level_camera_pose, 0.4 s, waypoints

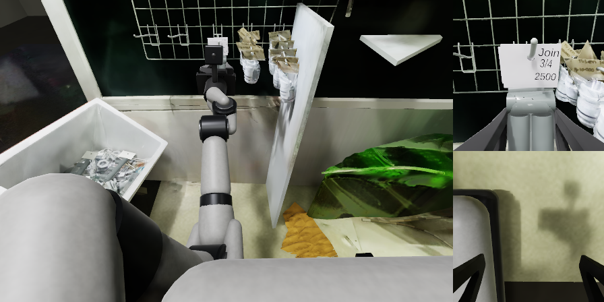R 364 732 128, 9 99 14, 100 -9 2, 89. L -28 292 628, 6 -14 99, 100 1 -6, 41. Base. Camera 1012, -2 72 70, 100 2 0
R591683282509599514600491502089 L493573407506486599600501494041 B500500500

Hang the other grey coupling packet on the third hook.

R591683282509599514600490502089 L493574413507468594600501493000
